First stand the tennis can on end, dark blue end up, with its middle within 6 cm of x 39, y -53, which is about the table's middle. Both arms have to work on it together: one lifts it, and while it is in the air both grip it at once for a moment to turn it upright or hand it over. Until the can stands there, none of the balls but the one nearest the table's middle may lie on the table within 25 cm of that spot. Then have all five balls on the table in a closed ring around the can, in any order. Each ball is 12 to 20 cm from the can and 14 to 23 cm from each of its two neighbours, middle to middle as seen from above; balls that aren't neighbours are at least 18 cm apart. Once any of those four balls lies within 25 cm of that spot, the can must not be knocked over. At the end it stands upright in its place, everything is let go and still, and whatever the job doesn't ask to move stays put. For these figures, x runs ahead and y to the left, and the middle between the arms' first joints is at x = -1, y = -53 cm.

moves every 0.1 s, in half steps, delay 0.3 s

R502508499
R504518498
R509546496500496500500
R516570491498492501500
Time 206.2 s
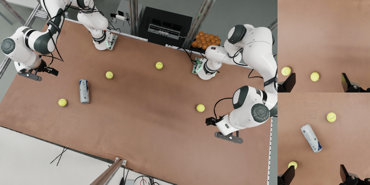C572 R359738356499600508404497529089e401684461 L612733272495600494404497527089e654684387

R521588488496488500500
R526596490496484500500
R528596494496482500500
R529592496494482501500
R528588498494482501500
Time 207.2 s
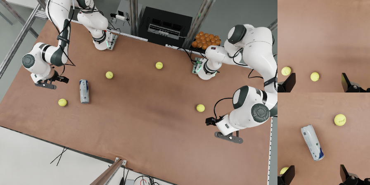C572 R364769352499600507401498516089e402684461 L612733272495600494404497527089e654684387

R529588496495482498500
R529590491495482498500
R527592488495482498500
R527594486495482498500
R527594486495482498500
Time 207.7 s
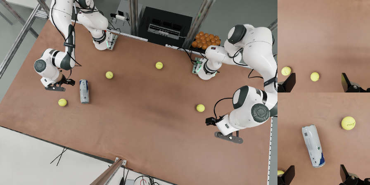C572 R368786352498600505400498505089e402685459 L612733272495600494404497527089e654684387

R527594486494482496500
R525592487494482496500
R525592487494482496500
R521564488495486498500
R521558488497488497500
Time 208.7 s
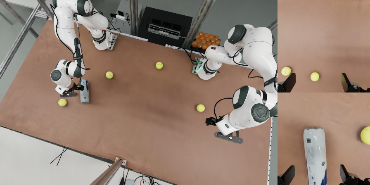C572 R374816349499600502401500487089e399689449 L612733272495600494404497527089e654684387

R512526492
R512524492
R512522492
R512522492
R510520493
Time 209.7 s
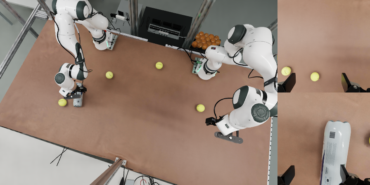C572 R375826348500600502401500485089e398692444 L612733272495600494404497527089e654684387

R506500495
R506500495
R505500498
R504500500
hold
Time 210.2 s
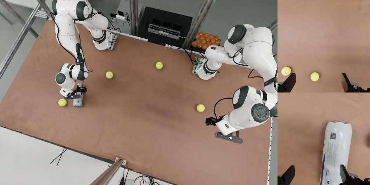C572 R376827348500600501401500484089e398692443 L612733272495600494404497527089e654684387

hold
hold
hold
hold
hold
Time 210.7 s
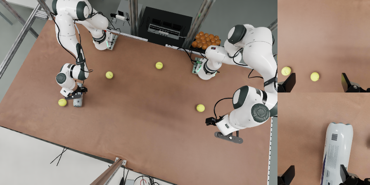C572 R376827348500600500401500483089e398692443 L612733272495600494404497527089e654684387

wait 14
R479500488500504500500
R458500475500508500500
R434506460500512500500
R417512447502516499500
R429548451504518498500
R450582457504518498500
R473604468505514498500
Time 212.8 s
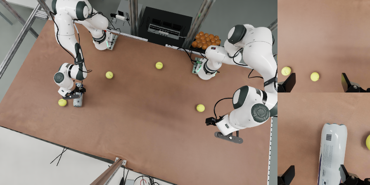C572 R370825346500600498401499488089e396693442 L612733272495600494404497527089e654684387

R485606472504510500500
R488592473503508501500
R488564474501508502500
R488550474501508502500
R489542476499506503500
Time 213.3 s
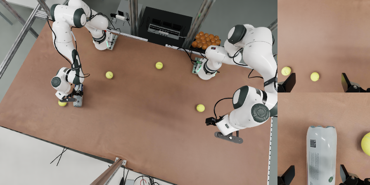C572 R366838344501600500400501493089e393699435 L612733272495600494404497527089e654684387

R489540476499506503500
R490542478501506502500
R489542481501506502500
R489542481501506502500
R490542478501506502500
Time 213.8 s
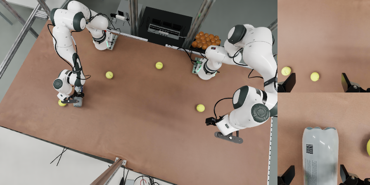C572 R365843343501600500400501494089e391702431 L612733272495600494404497527089e654684387

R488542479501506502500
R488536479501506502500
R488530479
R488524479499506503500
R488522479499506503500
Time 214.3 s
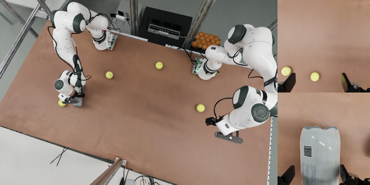C572 R365847343501600500400501494089e391704430 L612733272495600494404497527089e654684387

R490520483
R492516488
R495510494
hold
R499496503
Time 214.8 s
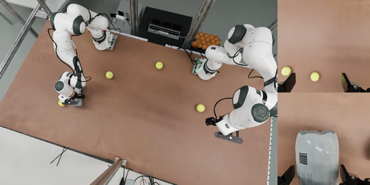C572 R364850341501600500400501497089e390706428 L612733272495600494404497527089e654684387

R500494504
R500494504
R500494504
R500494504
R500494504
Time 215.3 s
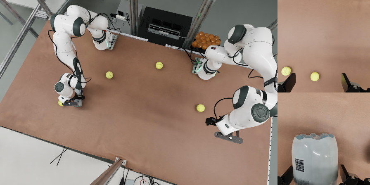C572 R364851340501600500400501497089e390707426 L612733272495600494404497527089e654684387

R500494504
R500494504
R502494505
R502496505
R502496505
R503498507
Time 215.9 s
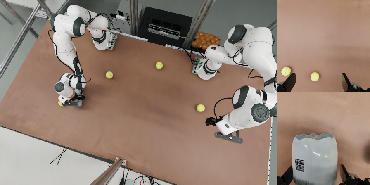C572 R364850340500600500400500497089e390707426 L612733272495600494404497527089e654684387

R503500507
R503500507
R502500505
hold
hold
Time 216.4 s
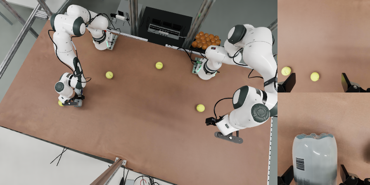C572 R364850340500600500400500497089e390707427 L612733272495600494404497527089e654684387

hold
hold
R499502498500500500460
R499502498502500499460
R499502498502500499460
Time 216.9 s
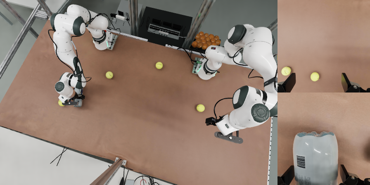C572 R364850341500600500400500497089e390707427 L612733272495600494404497527089e654684387

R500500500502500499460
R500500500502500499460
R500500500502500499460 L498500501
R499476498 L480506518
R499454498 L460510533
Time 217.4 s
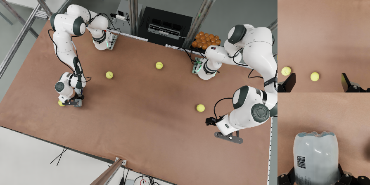C572 R364850341500600500400500497076e390706427 L612733272495600494404497527089e654684387

R498428496 L440516551
R498410496 L430518564
R504404498500502500490 L429516571
R509404500502504499490 L433514576
R524412505506512499490 L438514576
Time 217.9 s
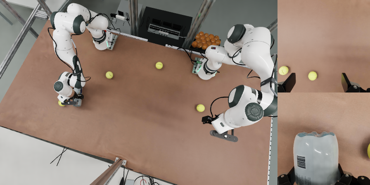C572 R364843341500600501400500497076e391703430 L604736276496600495404497528089e654684388

R537420505511518500490 L438514576
R553430505515526500490 L440516575
R561436503517530499490 L439516574
R567448503521536497490 L438516572
R569456502523538496490 L438516572
